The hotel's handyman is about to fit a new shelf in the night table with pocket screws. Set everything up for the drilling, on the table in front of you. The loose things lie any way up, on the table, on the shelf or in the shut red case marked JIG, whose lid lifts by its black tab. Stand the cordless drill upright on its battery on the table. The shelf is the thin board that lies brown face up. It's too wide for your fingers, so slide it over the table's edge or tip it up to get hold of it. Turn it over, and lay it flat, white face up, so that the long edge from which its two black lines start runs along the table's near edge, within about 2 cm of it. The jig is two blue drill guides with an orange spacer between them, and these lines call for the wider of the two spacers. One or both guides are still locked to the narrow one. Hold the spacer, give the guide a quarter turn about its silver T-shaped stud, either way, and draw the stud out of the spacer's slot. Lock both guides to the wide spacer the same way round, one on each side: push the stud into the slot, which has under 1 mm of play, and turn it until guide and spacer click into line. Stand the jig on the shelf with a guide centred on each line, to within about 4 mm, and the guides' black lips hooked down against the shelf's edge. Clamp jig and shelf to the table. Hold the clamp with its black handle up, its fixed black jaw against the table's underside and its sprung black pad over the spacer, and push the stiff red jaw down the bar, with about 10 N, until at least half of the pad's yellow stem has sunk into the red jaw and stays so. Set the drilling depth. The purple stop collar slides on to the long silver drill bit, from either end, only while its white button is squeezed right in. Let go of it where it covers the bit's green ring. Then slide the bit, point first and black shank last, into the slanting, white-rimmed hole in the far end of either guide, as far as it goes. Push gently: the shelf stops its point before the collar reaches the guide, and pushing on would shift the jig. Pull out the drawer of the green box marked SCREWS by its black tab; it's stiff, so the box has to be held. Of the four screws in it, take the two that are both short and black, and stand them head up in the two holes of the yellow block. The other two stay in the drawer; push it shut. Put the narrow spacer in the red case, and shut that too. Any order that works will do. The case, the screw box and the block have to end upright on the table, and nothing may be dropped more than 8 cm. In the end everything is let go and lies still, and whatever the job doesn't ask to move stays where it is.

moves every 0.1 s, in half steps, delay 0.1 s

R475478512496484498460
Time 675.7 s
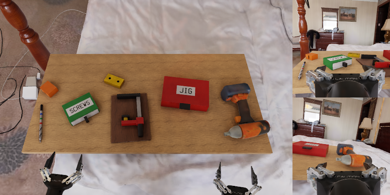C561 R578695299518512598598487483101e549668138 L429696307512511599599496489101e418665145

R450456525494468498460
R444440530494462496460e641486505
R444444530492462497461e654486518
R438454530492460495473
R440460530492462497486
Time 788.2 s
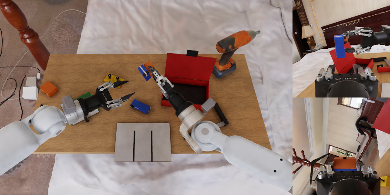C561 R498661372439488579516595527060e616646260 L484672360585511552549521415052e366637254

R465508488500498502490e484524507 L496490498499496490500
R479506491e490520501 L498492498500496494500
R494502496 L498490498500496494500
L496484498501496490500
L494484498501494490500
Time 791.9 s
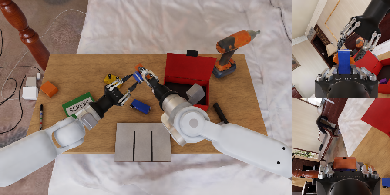C561 R495662369457540581545587480060e609634272 L490664367572491569558563448030e370645259

R498498500473510482490e455498541 L504500498527490518490
R496498500471510482490 L502500498527490518490
R496498502483504489490 L504500498515496509490
R496496502e490504507
Re498522498 L500504494
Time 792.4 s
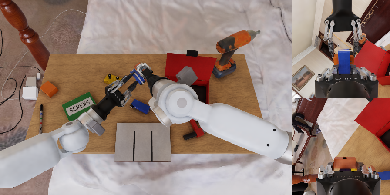C561 R495662369468559574553576463060e601630280 L490664367568487572553577464030e371647260

L493504490
L491506489
L491508487
Re496526498 L489508485
Re494532498 L489508485
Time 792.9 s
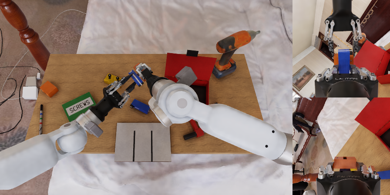C561 R495662369468558575553576464060e600632280 L488665365569487571553577464030e370646258

R498504498 L485508489
L485508491
L485508491
L487508491
Re494524498 L489506493
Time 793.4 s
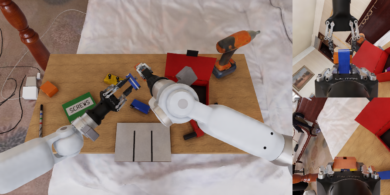C561 R495662369467558574553576463060e600635280 L485666363569487571553577463030e368645256

Re496520498 L494504496
L498502498
hold
hold
hold
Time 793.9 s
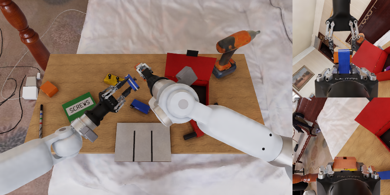C561 R495662369467559574553576463060e599637280 L485666363569487571553577463030e368645255

hold
hold
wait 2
R512508501505488490490 L498504500499506514490
R524514502511476481490 L498508498500512530490
R538522503512476477490 L492498505502514534490
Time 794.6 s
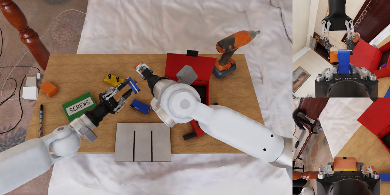C561 R497663370465558574561574472060e602637278 L484669362573496568542582460030e367642254

R536522500512474475490 L494500504502514534490
R534522500512474475490 L492500505502514534490
R536518504512474477490 L492502505502514534490
R536522502510474477490 L492500507502514534490
R538522503512474475490e526498470 L494500506502514534490
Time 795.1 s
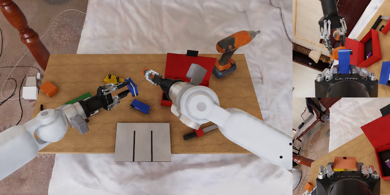C561 R505668370458557571580560498060e611634270 L484672361580521557507590456030e365636254

R538520503512474475490e524500472 L492498507504514534490
R536522502510474477490 L494500506502516534490e507494516
R538520505510476477490 L498500506502516534490e512496523
R538522505510476475490 L499498508502516532490
R538520503512474475490 L496506504502516532490
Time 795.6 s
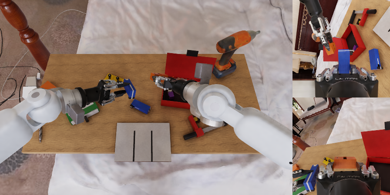C561 R512672371454559566588539526060e616632264 L482675361576547545471586458030e367632258

R538520503512474477490 L494506506502514532490
R538522503510474477490 L494512504502514534490
R538522505510474477490 L496514504502516534490
R540522505508476475490e509456491 L494518502500516534490
R542522503506476476490e506446498 L492518505500516534490
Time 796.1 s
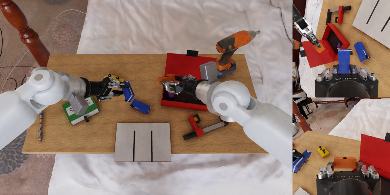C561 R520677372451563560584516552060e619628261 L479680361563569535440572465030e372628267

R542518505502474474490 L492520505502516534490e529496540
R545522507498474474490 L492522505502516534490e531498540
R541520509496474474490 L496522500500516532490
R538520505494476472490e480438523 L492524503500516534490
R536516506490476473490e470426530 L490526505502516534490
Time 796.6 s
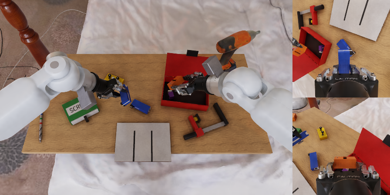C561 R529683372453575546569499572060e617616264 L476687361542586528416549477030e379626276

R539516507488476473490 L490530503500516534490
R541516511488480473490 L488532501500516534490
R541518507486480473490e447432540 L488532503502516534490
R539516507486478473490e437430542 L486534503500516534490
R545516511486478471490 L488536501500516534490
